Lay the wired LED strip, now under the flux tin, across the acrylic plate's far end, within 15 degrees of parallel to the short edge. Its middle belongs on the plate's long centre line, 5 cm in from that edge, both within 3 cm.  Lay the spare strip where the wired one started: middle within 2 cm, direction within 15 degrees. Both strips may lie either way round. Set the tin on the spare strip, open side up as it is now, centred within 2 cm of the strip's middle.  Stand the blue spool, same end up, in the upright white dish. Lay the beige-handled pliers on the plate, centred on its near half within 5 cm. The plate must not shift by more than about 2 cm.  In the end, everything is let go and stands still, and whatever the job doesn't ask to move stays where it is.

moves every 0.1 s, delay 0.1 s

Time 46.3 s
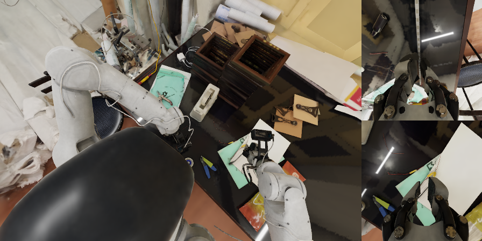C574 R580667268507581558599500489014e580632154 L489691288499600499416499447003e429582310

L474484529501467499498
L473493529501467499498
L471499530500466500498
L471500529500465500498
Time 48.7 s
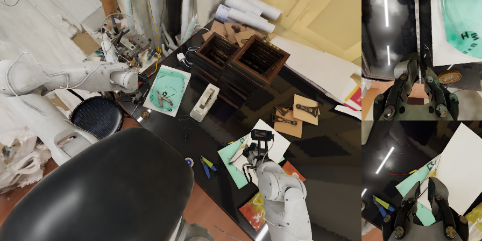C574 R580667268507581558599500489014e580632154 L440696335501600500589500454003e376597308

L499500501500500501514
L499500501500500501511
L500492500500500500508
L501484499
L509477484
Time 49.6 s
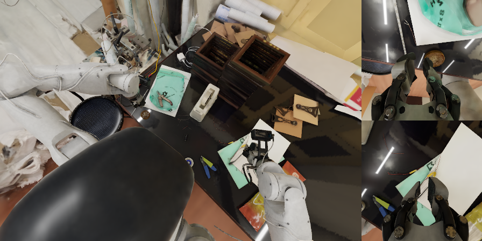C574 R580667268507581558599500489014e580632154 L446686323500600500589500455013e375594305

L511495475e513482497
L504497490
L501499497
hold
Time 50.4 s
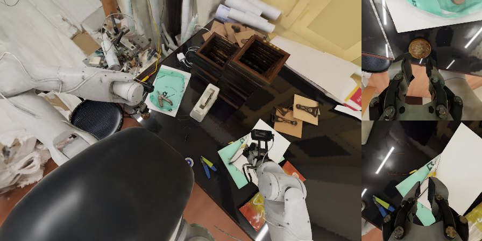C574 R580667268507581558599500489014e580632154 L451686315500600501589500454035e380589305

L499524499500500500523e515495506
L499519498499500500512e516489502
L496514499
L498509500
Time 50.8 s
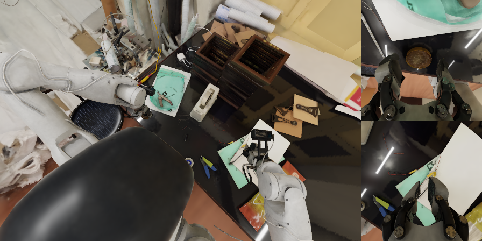C574 R580667268507581558599500489014e580632154 L451693315501600501589500454067e384588307

L499507500
L500504500e509491499
Le509490498
L498500502
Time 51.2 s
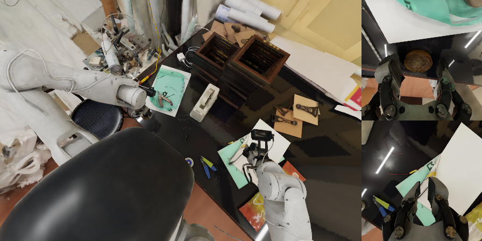C574 R580667268507581558599500489014e580632154 L451696315501600500589500454068e386587308

hold
hold
L500500500500500500460
L500500500500500500460
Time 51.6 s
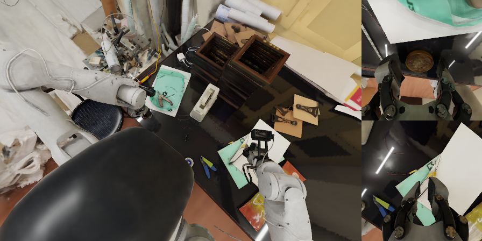C574 R580667268507581558599500489014e580632154 L451696315500600500589500454062e387586308

L500500500500500500460
L500500500500500500460
L500500500500500500460
L500500500500500500460
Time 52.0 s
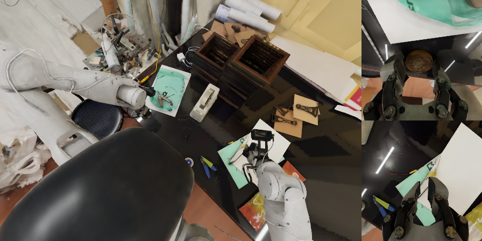C574 R580667268507581558599500489014e580632154 L451696315500600500589500454051e387586307

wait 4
L499489503
L497479505
L487480527
L476486546e490490485
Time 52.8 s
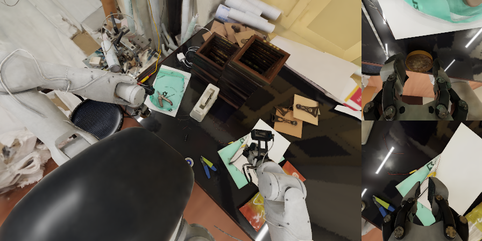C574 R580667268507581558599500489014e580632154 L449691317500600500588500453051e385584305

L474498548e494496493
L477506540
L486512521
L493514509
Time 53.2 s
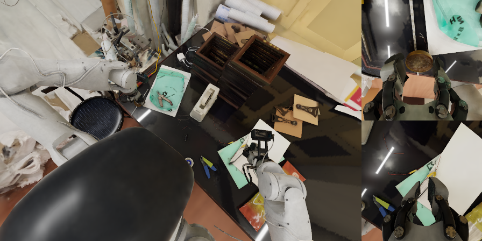C574 R580667268507581558599500489014e580632154 L440691333500600501588500453051e383583302

L498512502
L499509500
L500504500
hold
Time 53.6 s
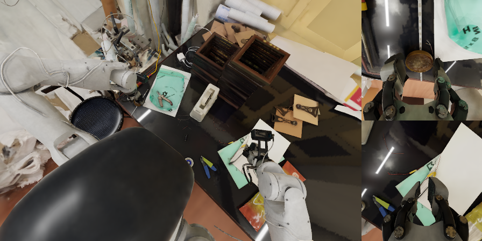C574 R580667268507581558599500489014e580632154 L439694335500600500589500454051e383585304

hold
hold
hold
L500500500500500500516
L500500500500500500516
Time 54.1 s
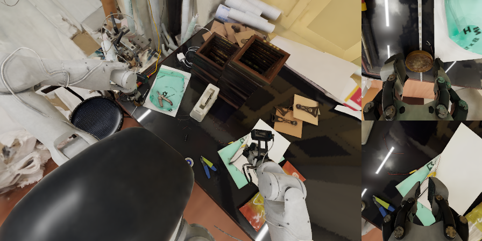C574 R580667268507581558599500489014e580632154 L439695335500600500589500454051e383585304

L500488500500500500514
L500476500
L501456501
L501442501
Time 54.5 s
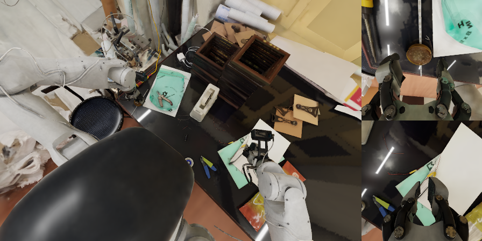C574 R580667268507581558599500489014e580632154 L439688334500600499589500454065e382582301

L502448504
L501461504
L500481502
L500493502e497502499
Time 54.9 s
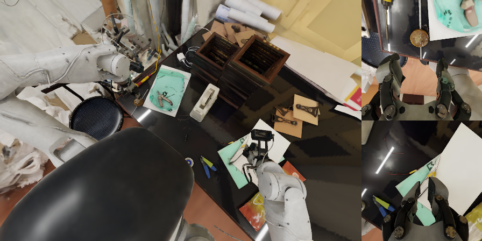C574 R580667268507581558599500489014e580632154 L439671334500600500589500454065e380577294

Le497503502
hold
hold
hold
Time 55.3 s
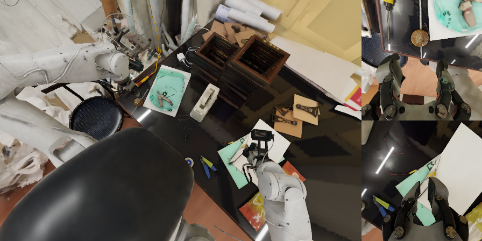C574 R580667268507581558599500489014e580632154 L439670335500600500589500454065e379577293

hold
hold
hold
hold
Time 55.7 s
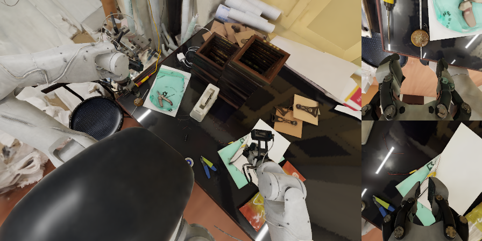C574 R580667268507581558599500489014e580632154 L439670335500600501589500454065e379577293

hold
hold
hold
hold
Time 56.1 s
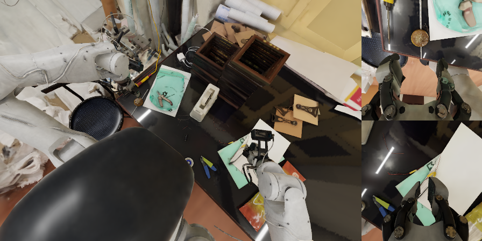C574 R580667268507581558599500489014e580632154 L439670335500600500589500454065e379577293

hold
hold
hold
hold
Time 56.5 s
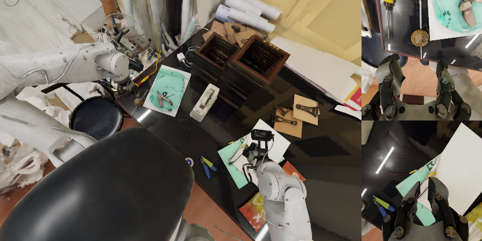C574 R580667268507581558599500489014e580632154 L439670335500600500589500454065e379577293

done
